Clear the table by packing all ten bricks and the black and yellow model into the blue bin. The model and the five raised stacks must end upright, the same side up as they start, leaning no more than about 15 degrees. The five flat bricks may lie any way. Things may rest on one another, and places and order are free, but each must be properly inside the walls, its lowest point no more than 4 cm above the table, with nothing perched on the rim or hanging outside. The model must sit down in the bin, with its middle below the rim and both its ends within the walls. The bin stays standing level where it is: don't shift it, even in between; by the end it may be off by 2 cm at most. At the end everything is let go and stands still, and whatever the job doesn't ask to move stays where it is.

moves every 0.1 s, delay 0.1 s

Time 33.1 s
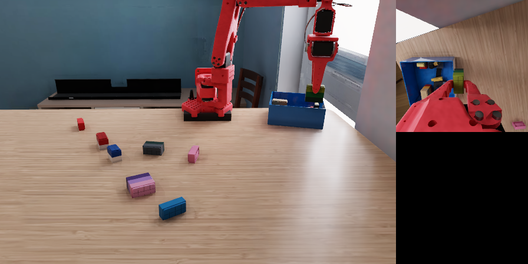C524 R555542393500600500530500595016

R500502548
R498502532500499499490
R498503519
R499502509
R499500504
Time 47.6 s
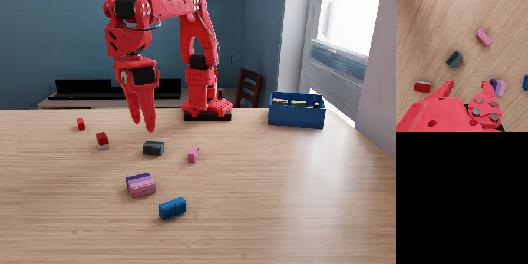C524 R475548364502600501448500586042

R457520535500512500500
R474517526500508499500
R485512518500506500500
R494504507
R498501502
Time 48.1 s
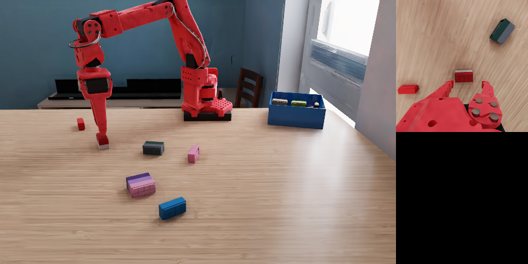C524 R458555377501600500463500593042

R499500498
R500499498
R499499498
R499499498
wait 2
R500503499500499500500
R500507498
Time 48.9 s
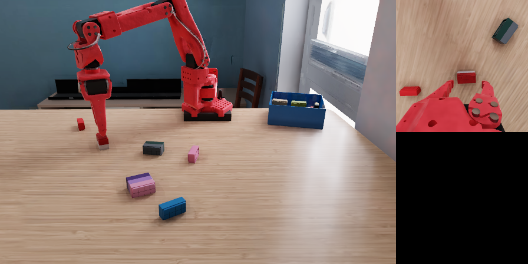C524 R458555377501600500464500593042

R500509499
R502509500
R503508498500498499495
R503506496500497500495
R503504497500497500482
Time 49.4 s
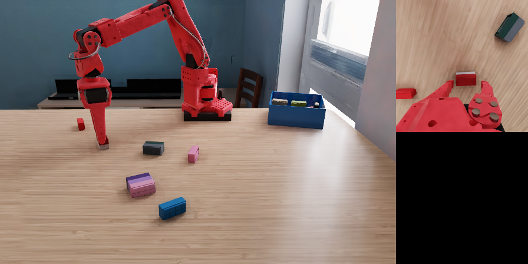C524 R458559376500600500463500593040

R503502498500498499484
R502497498500499500490
R501493498500499500493
R500488498500500501493
R501484498500501501493
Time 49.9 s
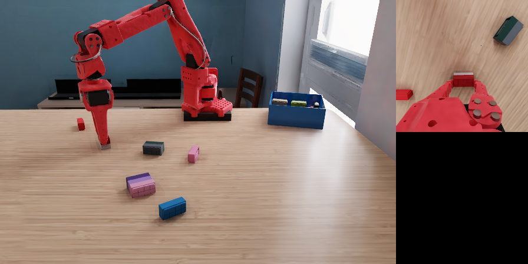C524 R459559376501600500461500592031

R508475490499499501490
R514467482499497501490
R529471471499493501490
R541479464499491501490
R554489464499489501490
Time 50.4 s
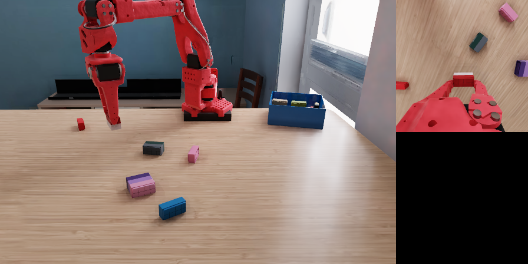C524 R468547368501600501455500589031

R561496467498488501490
R568499477500487500490
R569499485500487500490
R569499495499487500490
R569499503499487500490
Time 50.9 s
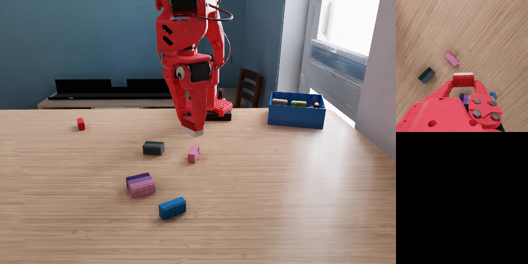C524 R501545355501600500438501578031

R567498514500487500490
R565499521500488500490
R560499529499488500490
R556499535499487499490
R550499543500487500490
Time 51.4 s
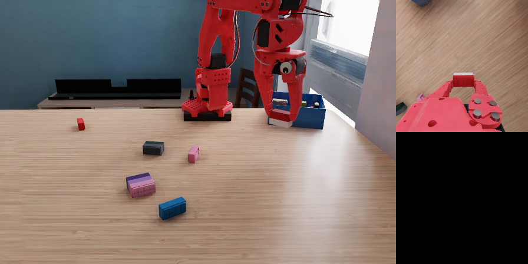C524 R534545365501600499423501563031

R545499549500487500490
R536499553500487499490
R530499556500488499490
R521499560500488500490
R515499562500487500490
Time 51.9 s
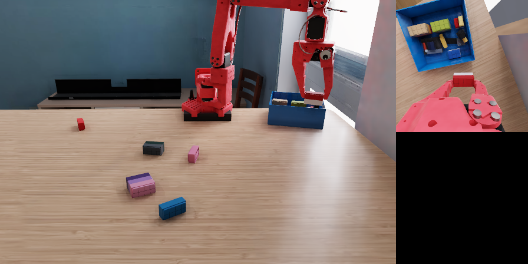C524 R554545392501600500411501545031

R507500555500488499490
R500502548500490499490
R497503533500493500490
R498503520500496500490
R499501509
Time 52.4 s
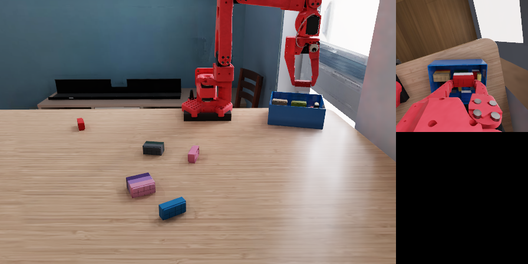C524 R556546415501600500405501530031

R499500503
hold
hold
hold
hold
R500502500
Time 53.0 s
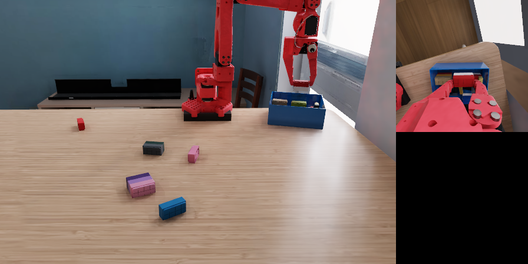C524 R556546416501600500404501529031

R499505499500499500490
R499507498
R499504498
R499504500
R500505502
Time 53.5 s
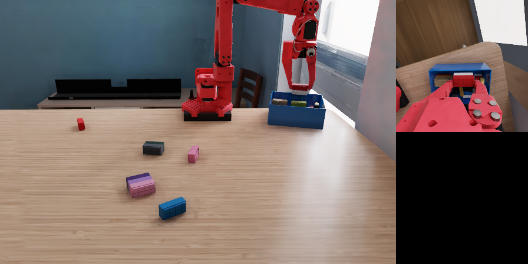C524 R555548416501600500404501529031

R500507503500500501490
R500505503
R499506503
R500508503
R500507502
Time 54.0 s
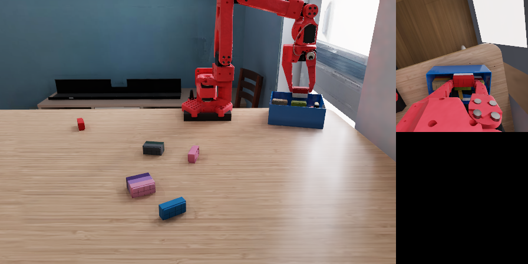C524 R556550417502600500404502529031

R499506501
R499507499
R499506499500499501490
R499507500
R499508501
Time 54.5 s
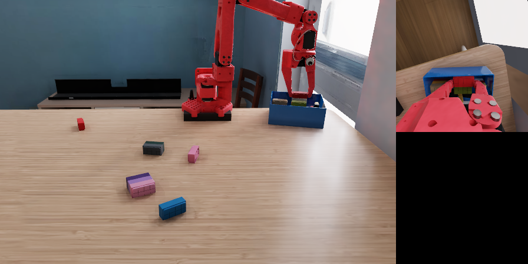C524 R556553417502600500404502529031

R499506501500501502490
R499506501
R499507500
R499506500
R499506500
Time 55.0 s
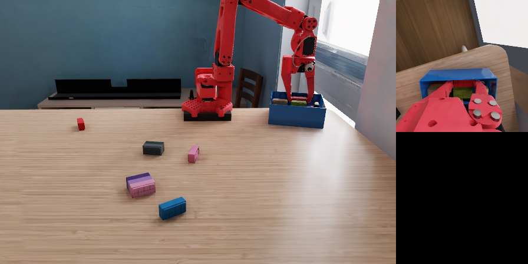C524 R556556418502600500404501529031

R499507500
R499506500
R499505500
R500505500
R499504500
